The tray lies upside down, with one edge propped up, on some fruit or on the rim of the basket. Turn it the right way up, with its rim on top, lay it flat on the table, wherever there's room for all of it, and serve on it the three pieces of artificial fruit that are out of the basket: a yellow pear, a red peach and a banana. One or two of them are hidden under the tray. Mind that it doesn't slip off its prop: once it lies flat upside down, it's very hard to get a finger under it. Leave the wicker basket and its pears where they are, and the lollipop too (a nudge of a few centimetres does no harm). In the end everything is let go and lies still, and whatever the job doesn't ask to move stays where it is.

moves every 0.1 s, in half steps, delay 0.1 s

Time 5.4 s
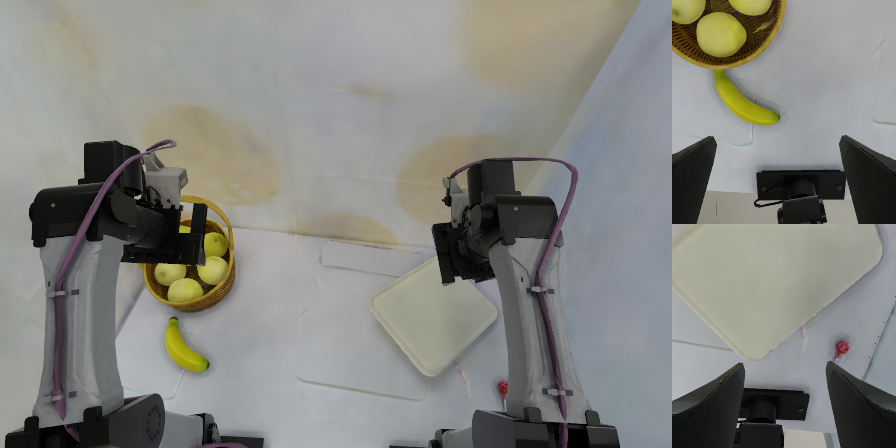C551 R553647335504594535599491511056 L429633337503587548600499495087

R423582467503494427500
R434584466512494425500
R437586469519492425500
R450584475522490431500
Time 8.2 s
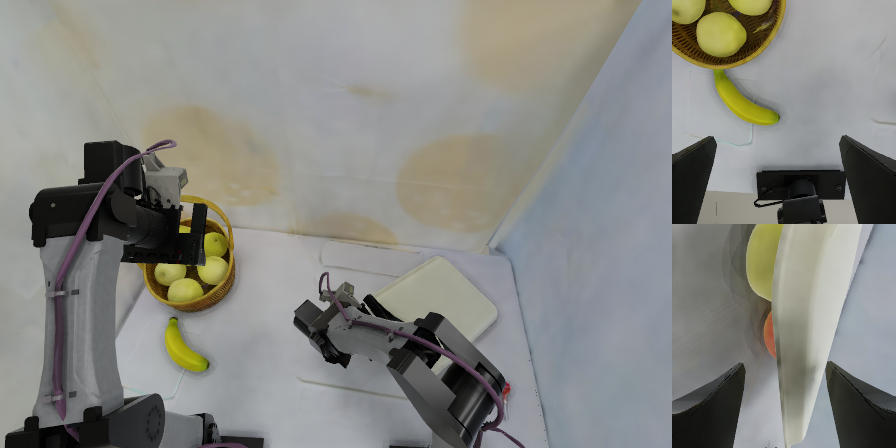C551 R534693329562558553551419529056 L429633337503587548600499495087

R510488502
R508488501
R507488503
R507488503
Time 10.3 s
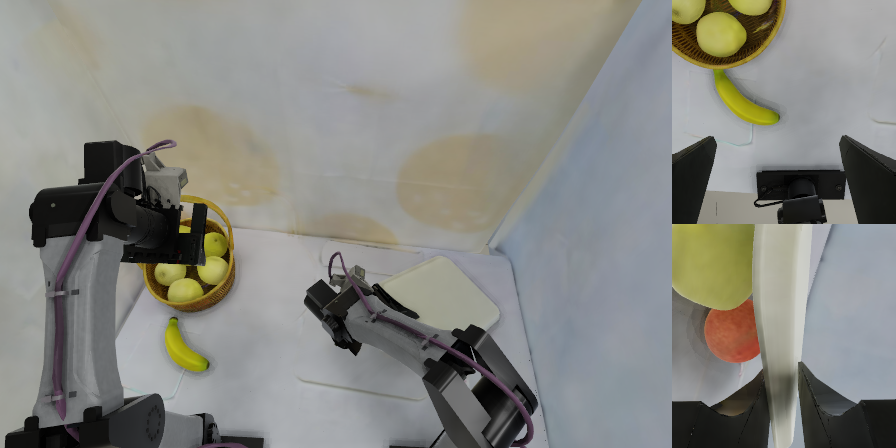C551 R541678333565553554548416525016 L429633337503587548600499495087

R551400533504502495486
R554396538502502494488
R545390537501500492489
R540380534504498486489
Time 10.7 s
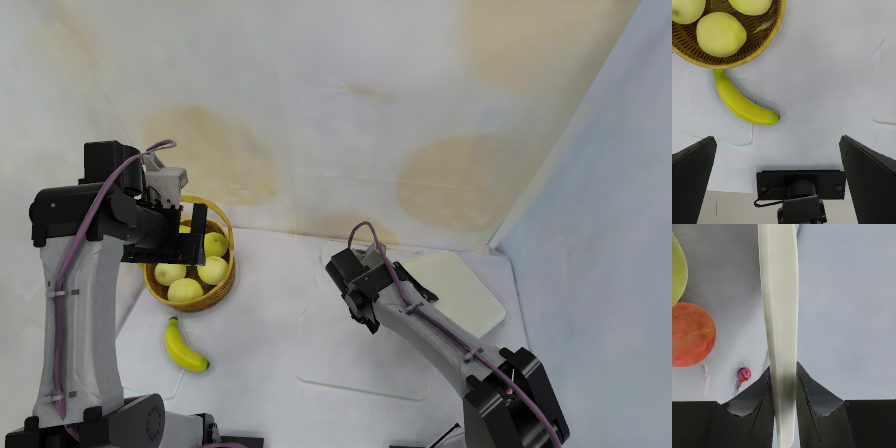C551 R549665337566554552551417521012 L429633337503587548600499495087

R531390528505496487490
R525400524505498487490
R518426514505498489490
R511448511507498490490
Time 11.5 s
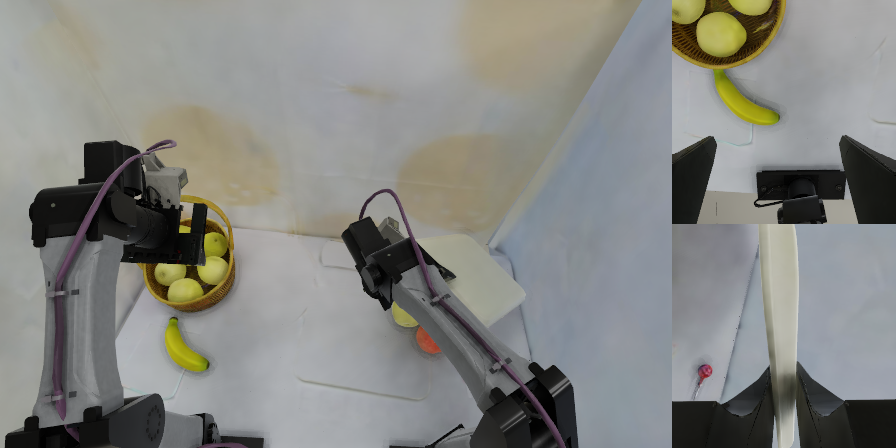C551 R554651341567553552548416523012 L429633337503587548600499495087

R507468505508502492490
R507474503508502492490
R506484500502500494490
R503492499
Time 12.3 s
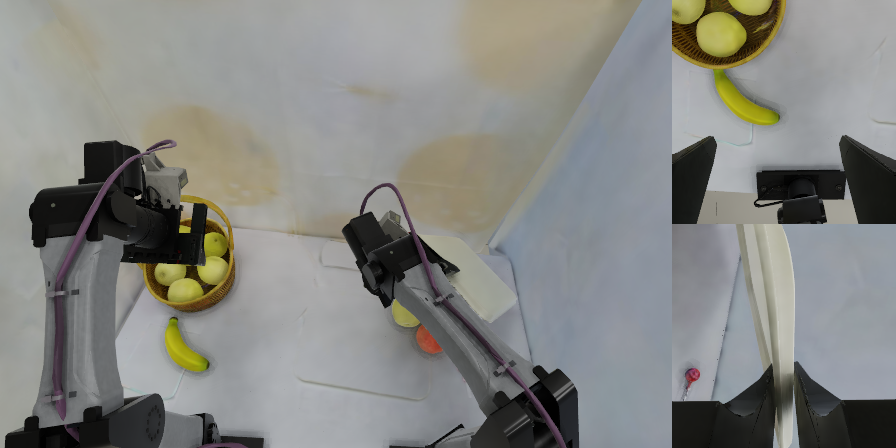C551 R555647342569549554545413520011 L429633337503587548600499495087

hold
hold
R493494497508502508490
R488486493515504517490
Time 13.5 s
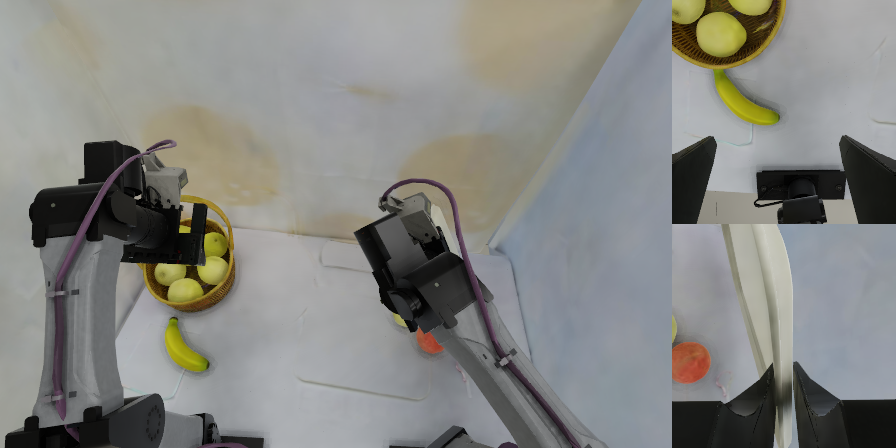C551 R550631333552548570578439484010 L429633337503587548600499495087

R428506491535506578490
R416522499530504582490
R398556511516506585490
R387584515505506587490
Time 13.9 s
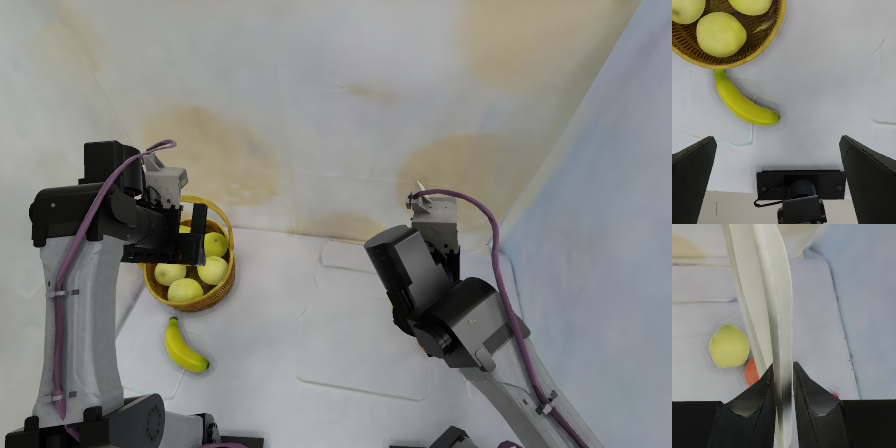C551 R542627330537547580593476472010 L429633337503587548600499495087

R380614517490508585490
R372628515485508587490
R378630505481512587490
R382628496476512588490
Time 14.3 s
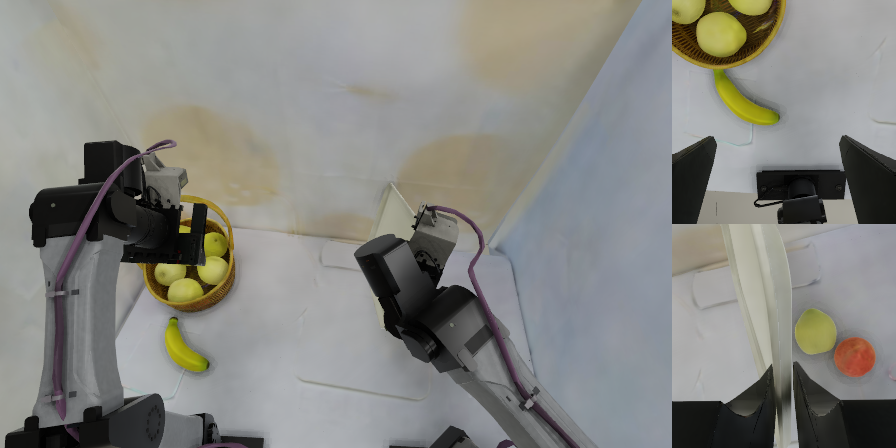C551 R528639333520556581593516466010 L429633337503587548600499495087

R394618483476516588490
R398606474476516588490
R404600464476518588490
R407596458473518589490
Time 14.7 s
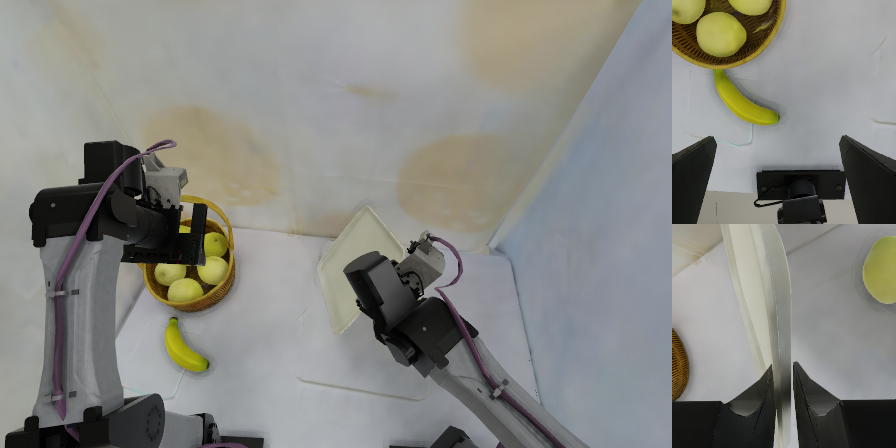C551 R516655333503565576576547456010 L429633337503587548600499495087

R413596455469518583490
R418600452465516577490
R429598448466512566490
R440596446465510557490
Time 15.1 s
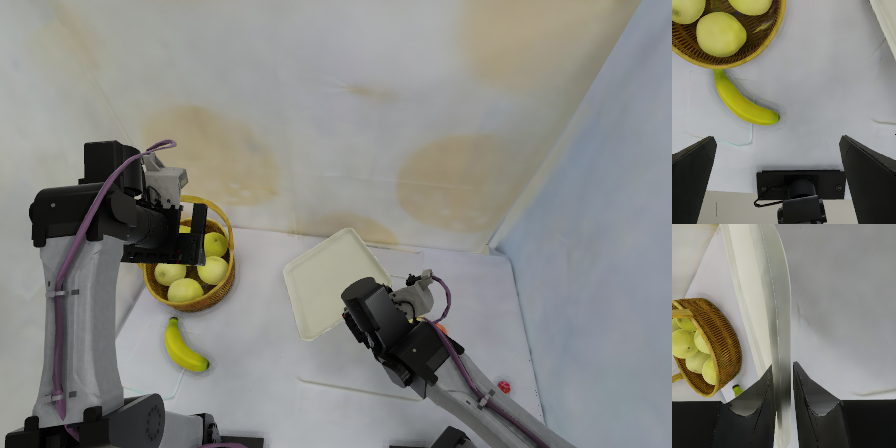C551 R505667329486568572549568445010 L429633337503587548600499495087

R461592444471506542490
R478590445477502529490
R492590447483498519490
R497592451486496513490
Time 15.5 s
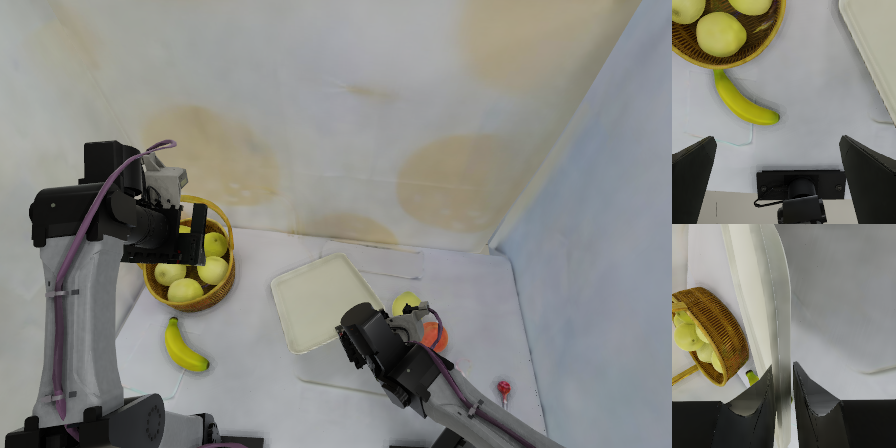C551 R502679324477570567533571437010 L429633337503587548600499495087

R499600452486494507490
R502612449484492502490
R507624448482492497490
R513636445480490491490
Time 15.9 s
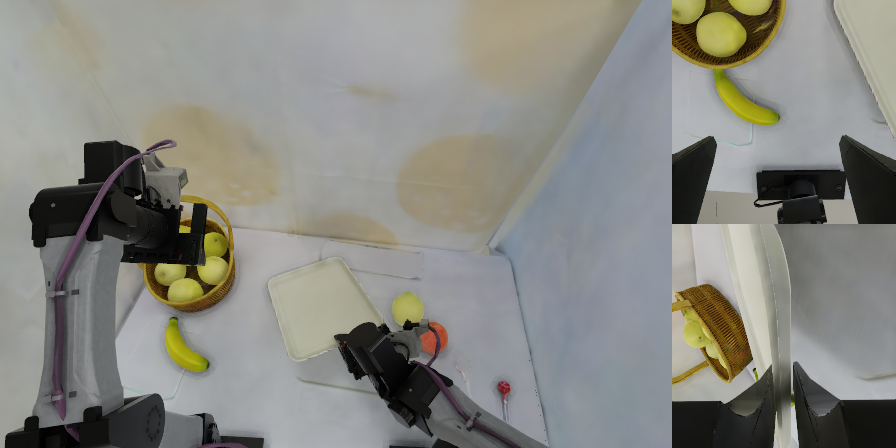C551 R501686322472565571525576440010 L429633337503587548600499495087

R514636445475490487490
R518634442471490486490
R519628441469488485490
R520624437468488484490
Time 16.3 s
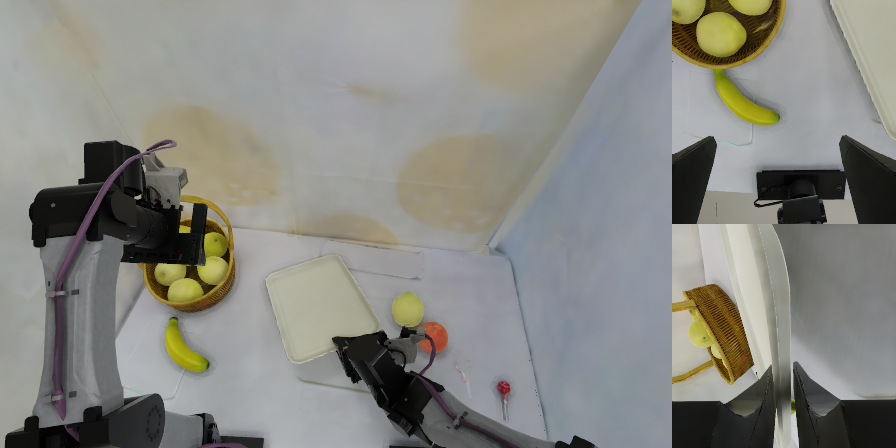C551 R500692323470559575521581445011 L429633337503587548600499495087

R523614436466488483490
R524606434466488483490
R524600434468486484490
R524598434468486484490
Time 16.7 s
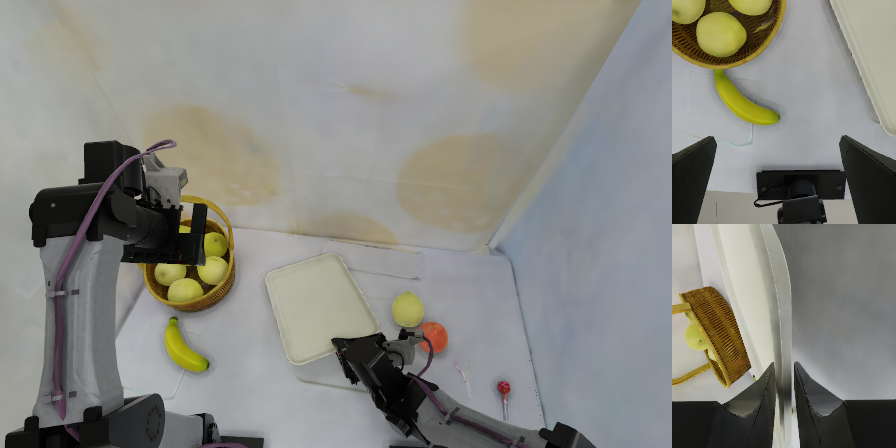C551 R499694323470559575521581445012 L429633337503587548600499495087

R524598434468486484490
R524598434468488484490
R520586441471488486490
R512556455478488491486
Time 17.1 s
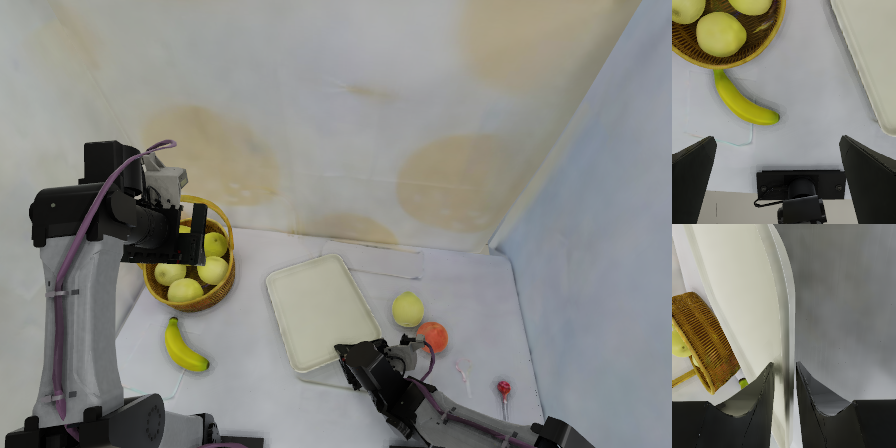C551 R501701320473565571524576440015 L429633337503587548600499495087

R502530470487488495484
R496512483494490498483
R497504492498492499483
R496502494499494497483
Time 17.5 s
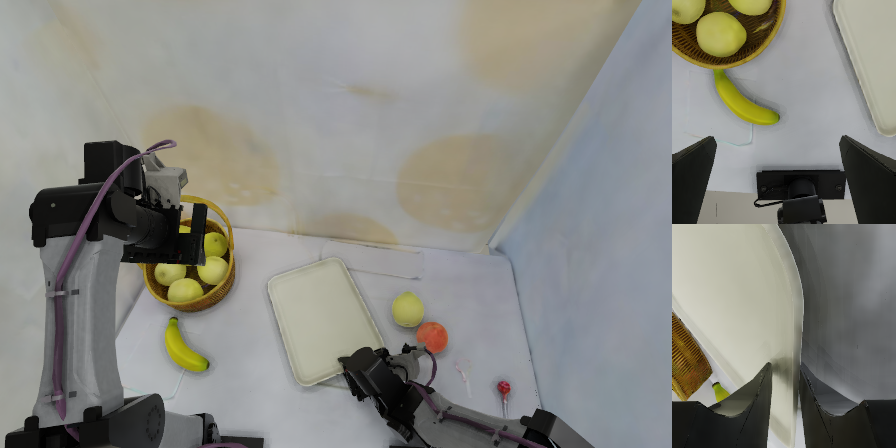C551 R503707316473571565527570434018 L429633337503587548600499495087

R497500497501494498490
R496498500
R496496500
R497496501
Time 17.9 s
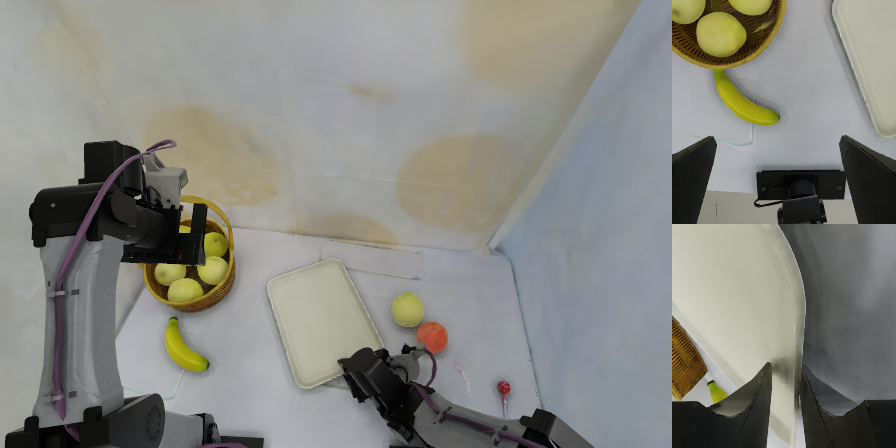C551 R503708315473572564529569434018 L429633337503587548600499495087

R496496500
R497496501
R497496501
R497496501
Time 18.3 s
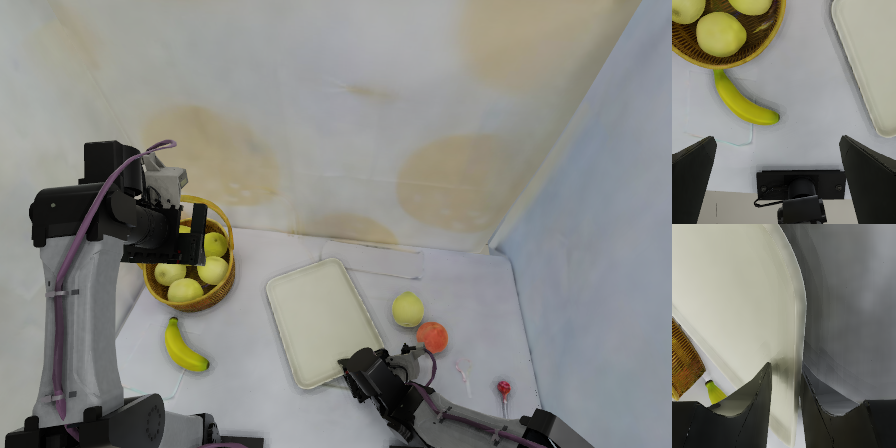C551 R503708315473572564530569434018 L429633337503587548600499495087

R497496501
R497496501
R497496501
R497496503
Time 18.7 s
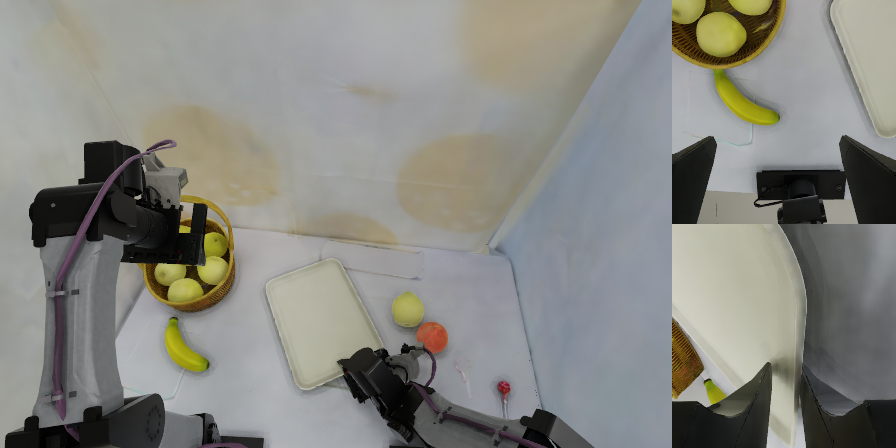C551 R503708315472572564530569435018 L429633337503587548600499495087

R498496504
R498496504
R498496504501502503514
R498496504502502501511
R498496504502502501509
R500496506
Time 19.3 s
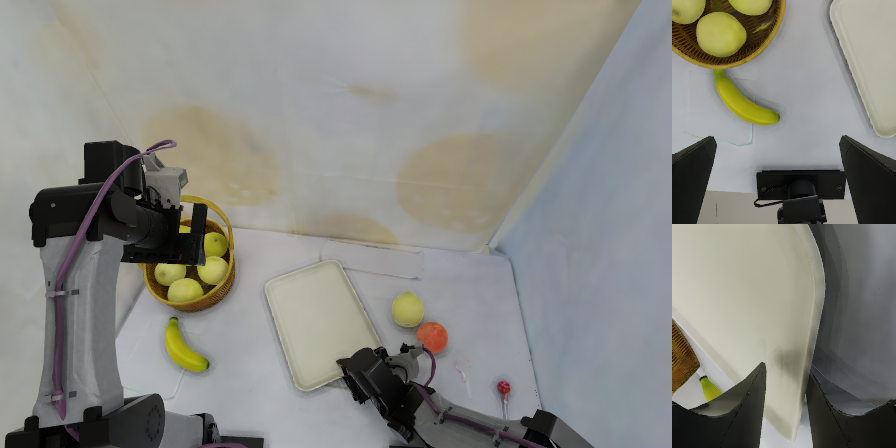C551 R503708314472572563532569435026 L429633337503587548600499495087

R500496506501506503500
R501496507501506503500
R511486485501506503500
R519476465500506504500
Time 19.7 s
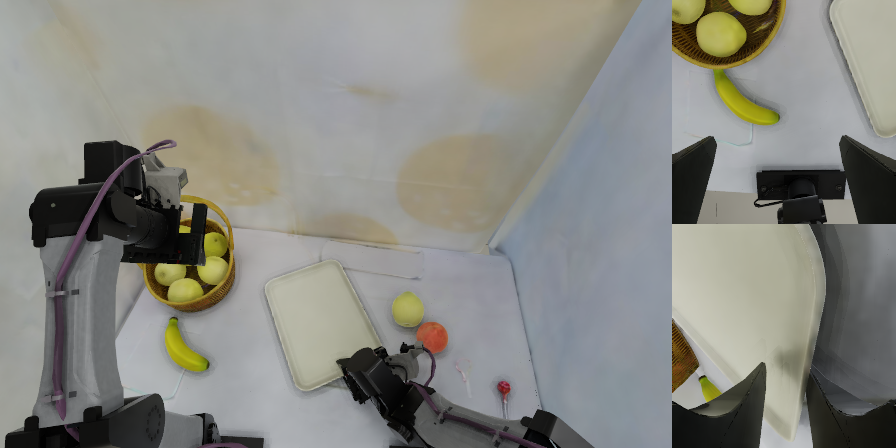C551 R503708314471573562533569435026 L429633337503587548600499495087

R525464461502506501500
R526456474506508502500
R526448511511502494500
R526438541515494485500
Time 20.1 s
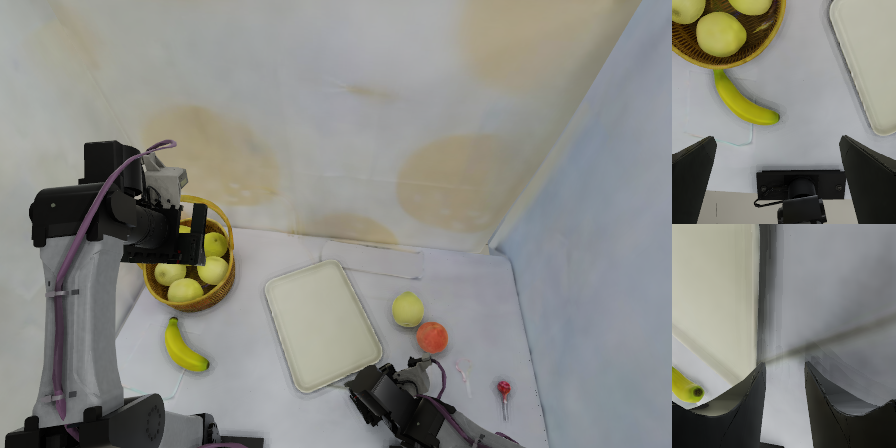C551 R508708301473579554544560434027 L429633337503587548600499495087

R528424566518476473500
R532412579522460468500
R538410579524446463500
R548414570526438459500
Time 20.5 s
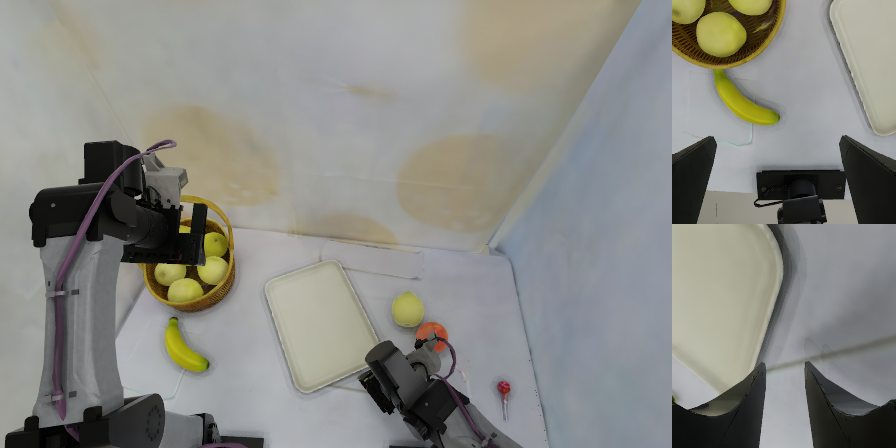C551 R516703306480584550562550440027 L429633337503587548600499495087

R557416572527434457500
R565416577527432457500
R574418581527430457500
R581420582527428457500
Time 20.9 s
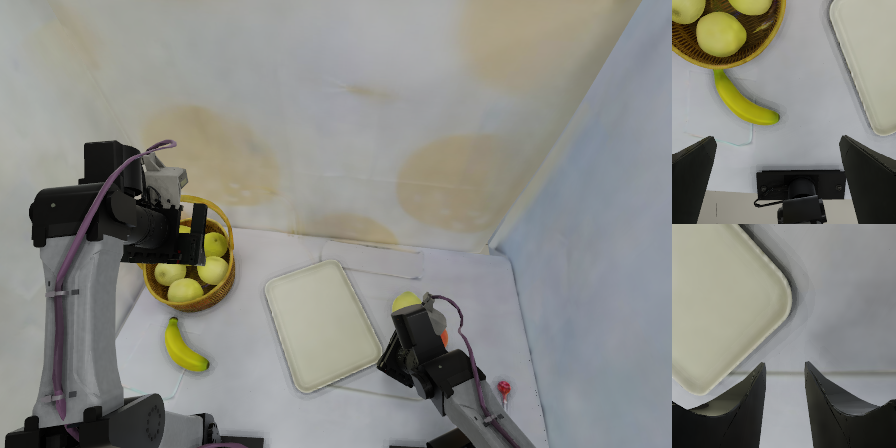C551 R527695313483587546588535467027 L429633337503587548600499495087

R586424580529428458500
R588426579528428460500
R587434571526432463500
R584440568525438467500
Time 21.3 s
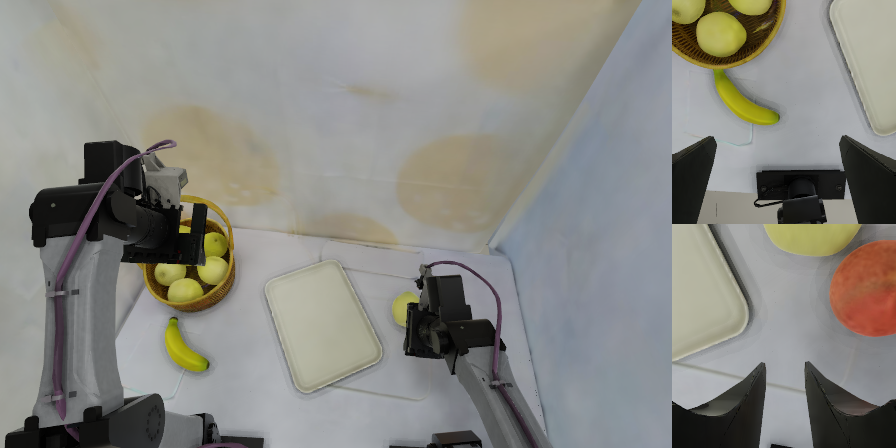C551 R540688321483589542598518503027 L429633337503587548600499495087

R574456562525446472500
R569466557524454475500
R551488548520470483500
R537504542518484488500
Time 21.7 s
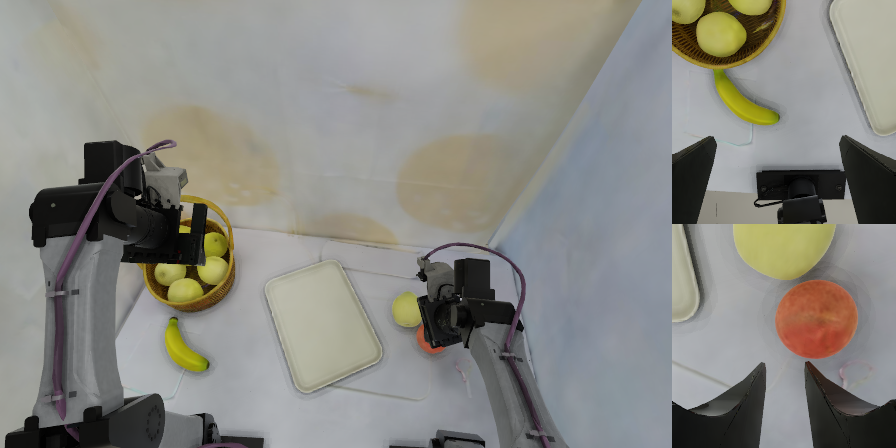C551 R550687325480590540594506533027 L429633337503587548600499495087

R524498536517498492500
R517498520510506496500
R516492518508510497500
R516488518510512498500
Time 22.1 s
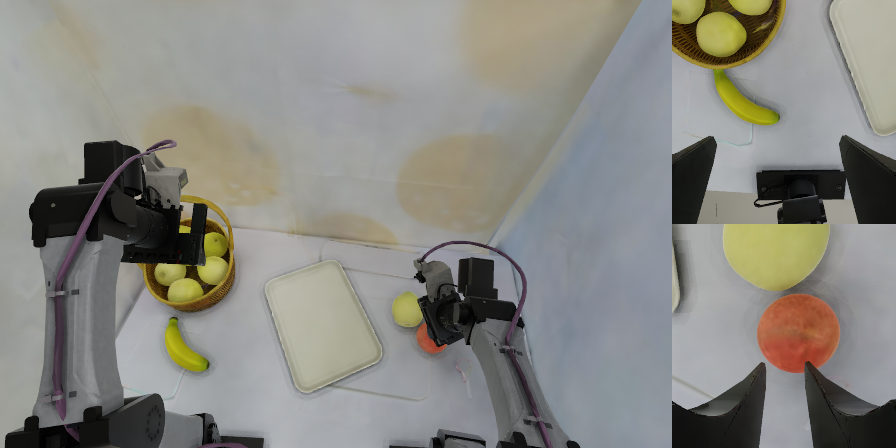C551 R552689328479588541590502543027 L429633337503587548600499495087

R518486519510514498500
R516486518507516499500
R514488513505514498500
R511488511505512498500
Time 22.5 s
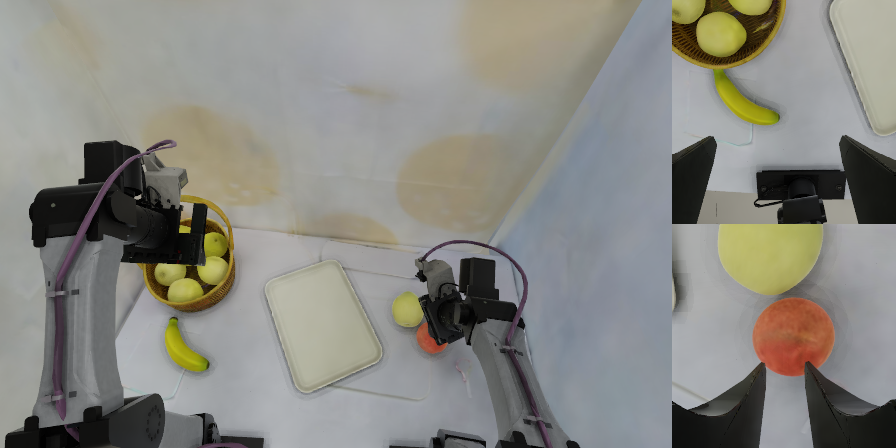C551 R552689329479588543591501542027 L429633337503587548600499495087

R511490509505510498500
R508490506503506499500
R505490504
R502492505
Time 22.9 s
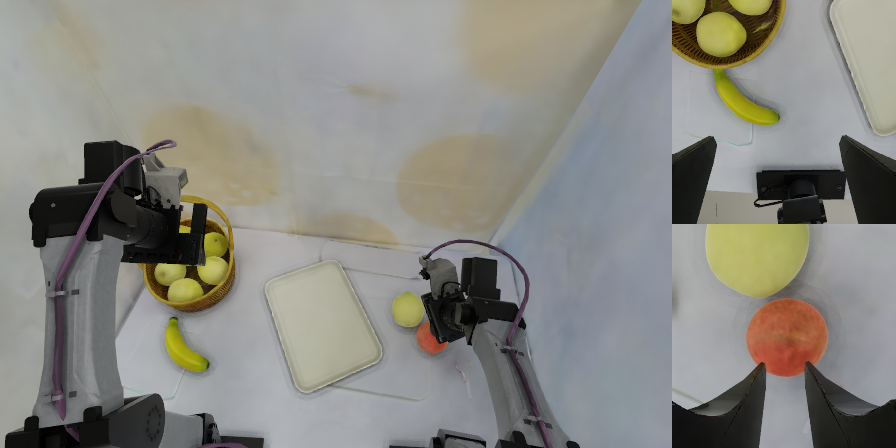C551 R554689329481588544593501537027 L429633337503587548600499495087

R500490504
R500490504
R500492504
R500494504
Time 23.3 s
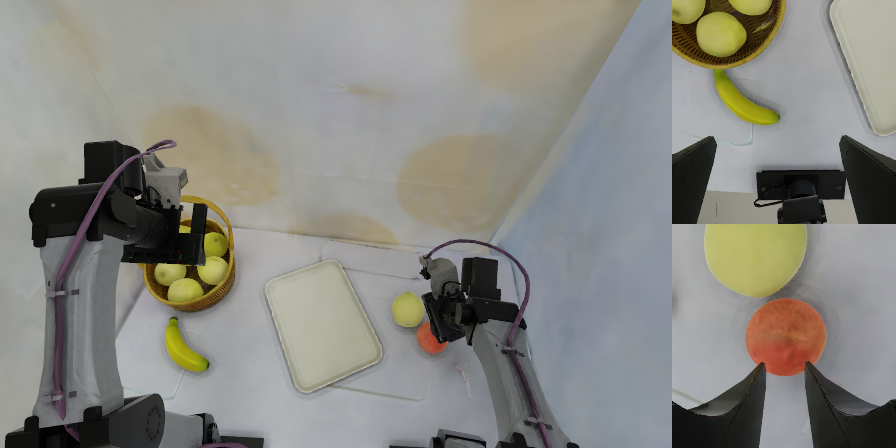C551 R554688330482587545593500537027 L429633337503587548600499495087

R499496502
hold
hold
hold
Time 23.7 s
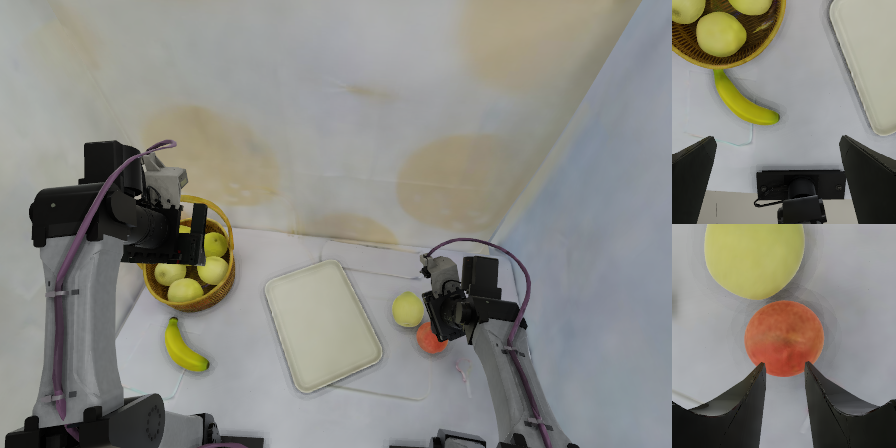C551 R554688330482587546593500537027 L429633337503587548600499495087

hold
R500500500500498500540
R500500500500498500540
R499500502500500500540
R500500500500500500522
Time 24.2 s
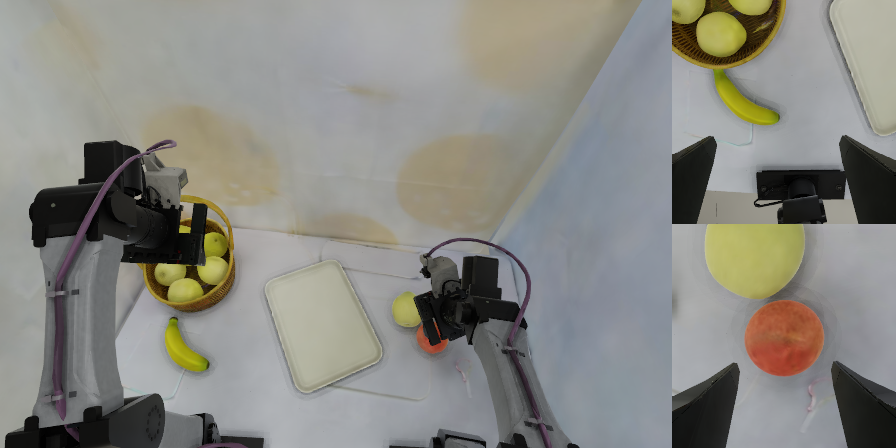C551 R554688330482587546593500537069 L429633337503587548600499495087

R500500500500500500513
hold
hold
hold
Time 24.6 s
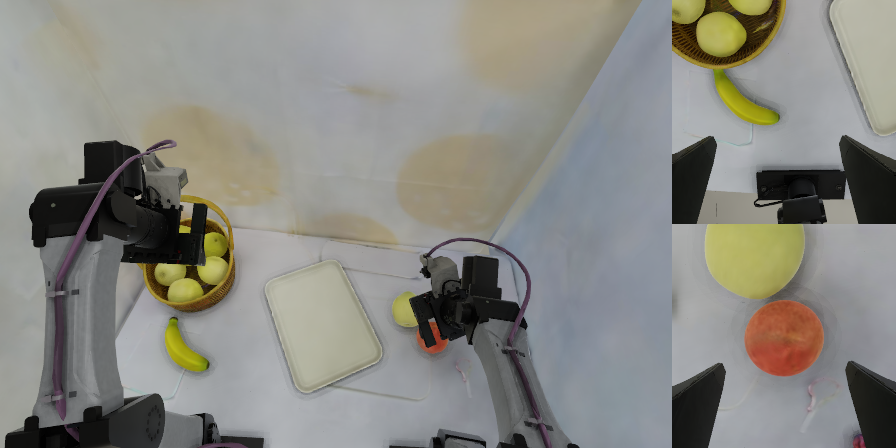C551 R554688330482587546593500537085 L429633337503587548600499495087

hold
R497522501
R497546501
R495574496
R494602478488500502500
R494602474486500503500
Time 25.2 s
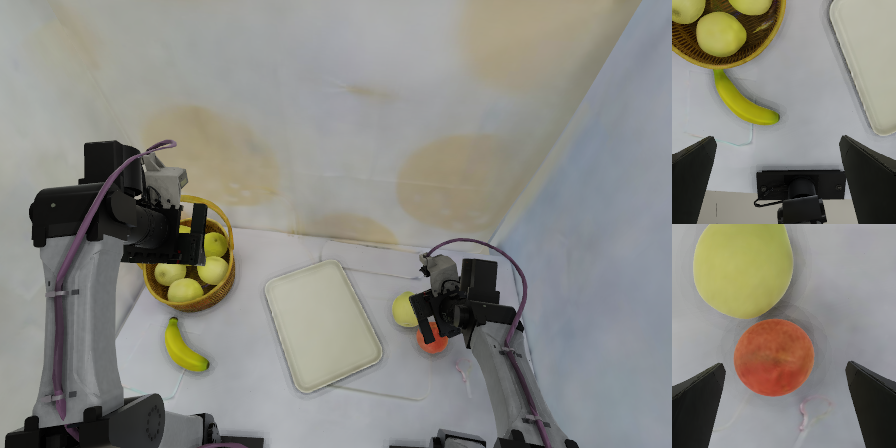C551 R555691334483584551593496537085 L429633337503587548600499495087

R493594471486500503500
R494576474487500501500
R494566474487500501500
R494550474488500502500
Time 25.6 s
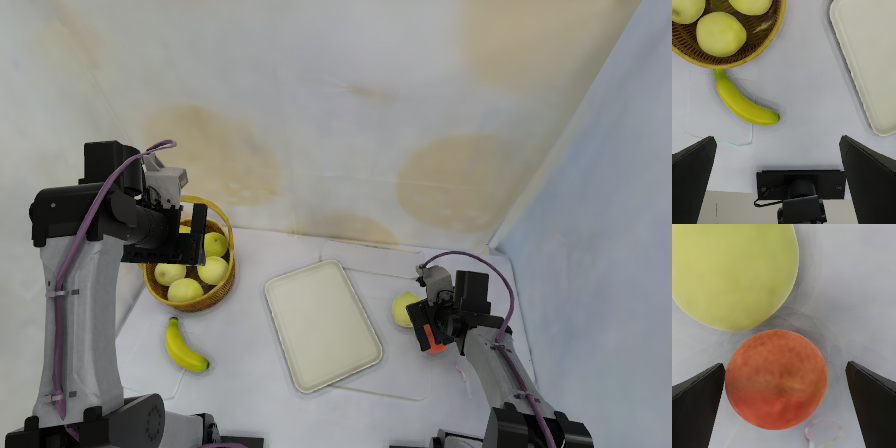C551 R555701334483585551593497537085 L429633337503587548600499495087

R495540472488500502500
R496534474488500502500
R495532476488500502500
R495532476488500502500
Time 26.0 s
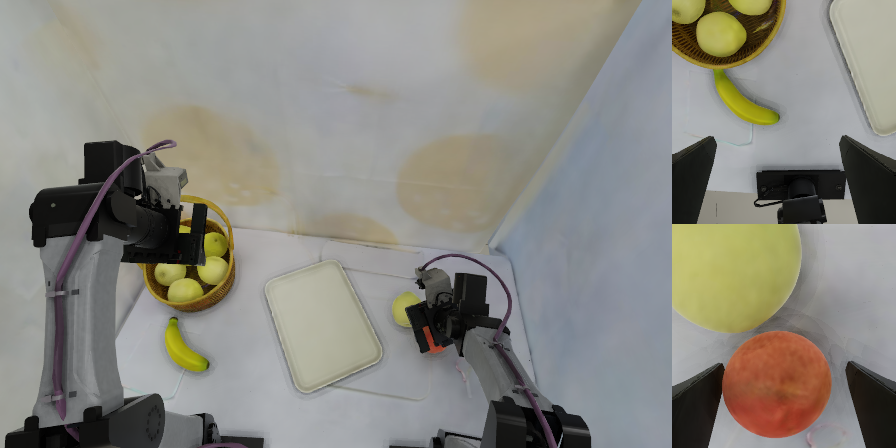C551 R555702333483585550593497537085 L429633337503587548600499495087

R495532476488500502500
R495526481491500501500
R497514488
R500506496
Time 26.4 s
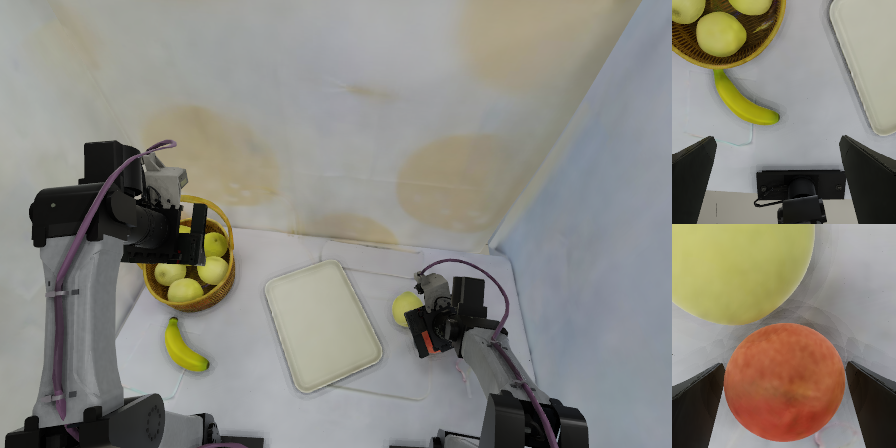C551 R554706330482587546593500537085 L429633337503587548600499495087

hold
hold
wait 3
R498500499500500500460
R498500499500500500460
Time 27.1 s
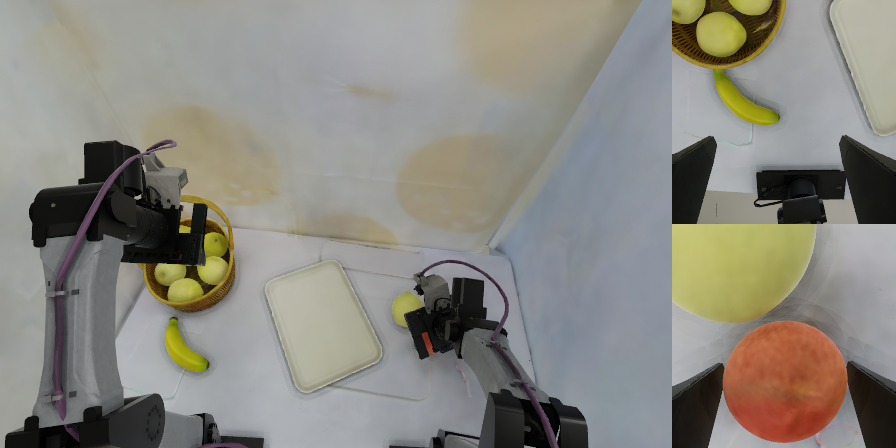C551 R554706330482587546593499537078 L429633337503587548600499495087

R498500499500500500460
R500500500502500501460
R500500500502500501460
hold
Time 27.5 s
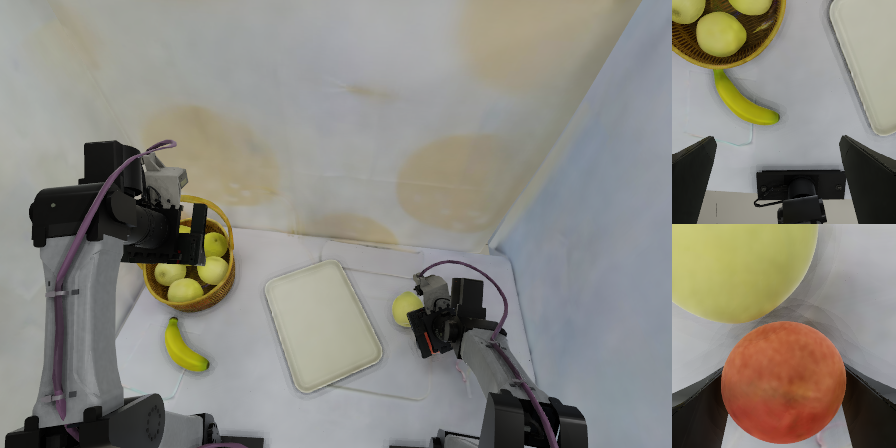C551 R554706330483587546593499537070 L429633337503587548600499495087

R501464509504500502490
R503432519506500500490
R489414515507506499490
R479406519512512497490
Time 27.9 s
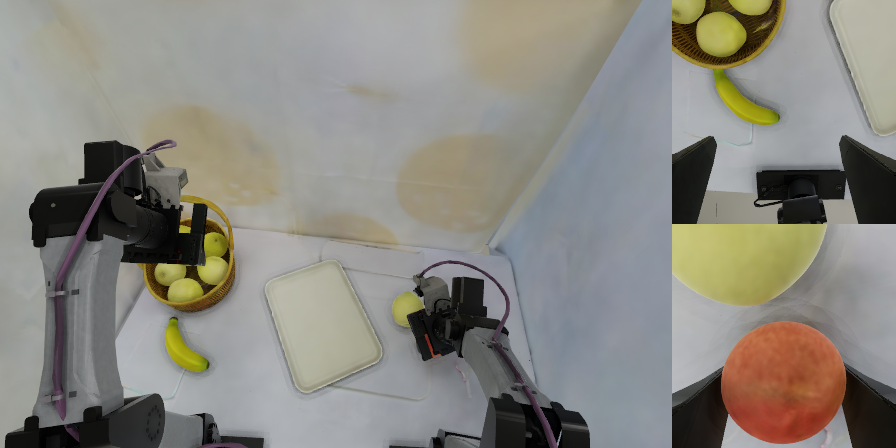C551 R553704328482589542593502537070 L429633337503587548600499495087

R444422494505528498490
R421442471496544498490
R395452482497558501490
R383452509504572502490
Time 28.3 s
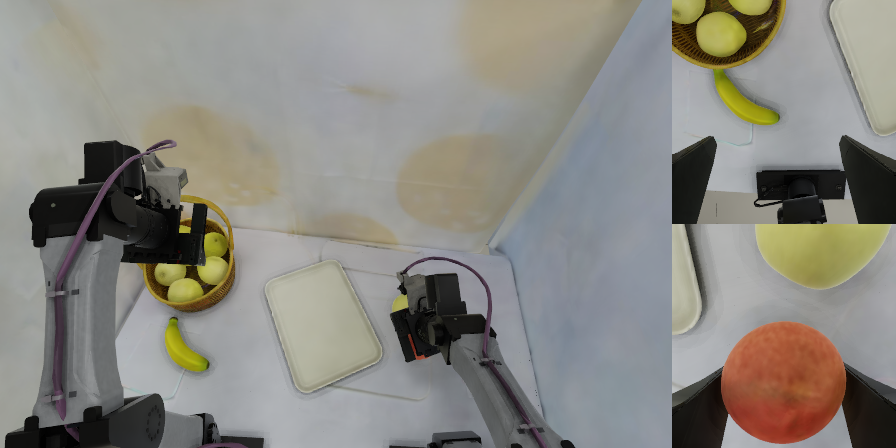C551 R541696322486591539595501532070 L429633337503587548600499495087

R383460535512576503490
R388478544516578503490
R405490540517574501490
R413490541522570500490
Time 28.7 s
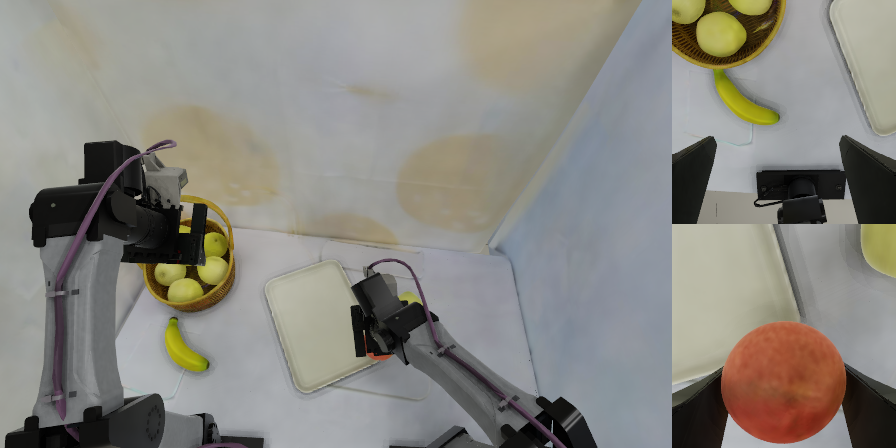C551 R520695322497592540600500507070 L429633337503587548600499495087

R437500541523558503490
R457514536521544502490
R480526533519530501490
R491534527514518502490
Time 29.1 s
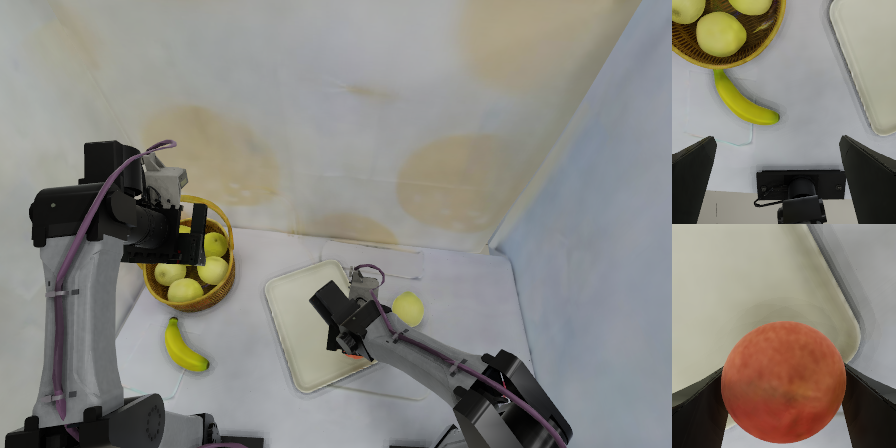C551 R509699325508589545599500484070 L429633337503587548600499495087

R504534517510512498490
R513534505502508494490
R511518505502504494490
R508506506502504494490
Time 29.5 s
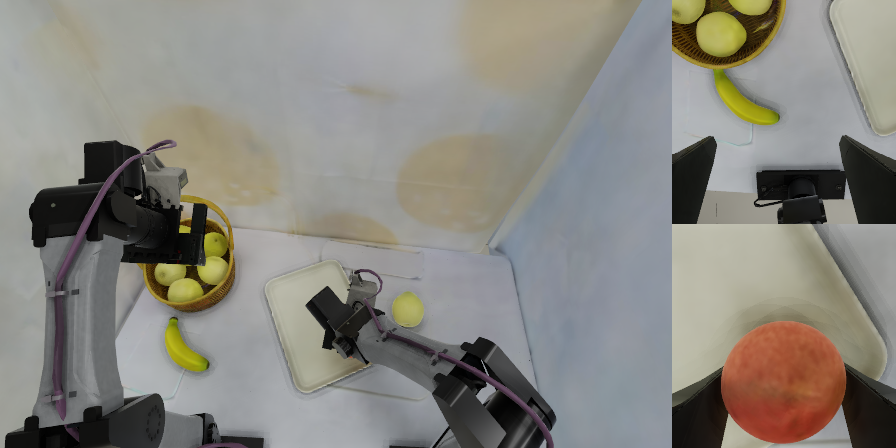C551 R508705326509588547598502479070 L429633337503587548600499495087

R508500508504502495490
R508500508504502495490
R506500507504502495490
R506500507504502495490
R506500507
